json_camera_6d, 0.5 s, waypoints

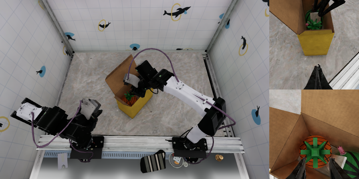R -15 6 817, -58 27 77, 25 -84 48, 31. L -162 105 690, 56 -25 79, 75 56 -36, 0. Camera 946, -3 -50 -87
{"right": {"position": [-0.015, 0.006, 0.817], "rotation": [-0.776, -0.472, -0.419, 0.250, -0.840, 0.482], "gripper": 0.031}, "left": {"position": [-0.162, 0.105, 0.690], "rotation": [0.353, -0.795, -0.494, 0.751, 0.555, -0.356], "gripper": 0.000}}

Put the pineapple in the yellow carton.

{"right": {"position": [-0.023, 0.017, 0.840], "rotation": [-0.767, -0.474, -0.432, 0.249, -0.841, 0.481], "gripper": 0.032}, "left": {"position": [-0.162, 0.105, 0.690], "rotation": [0.351, -0.796, -0.494, 0.752, 0.554, -0.358], "gripper": 0.000}}
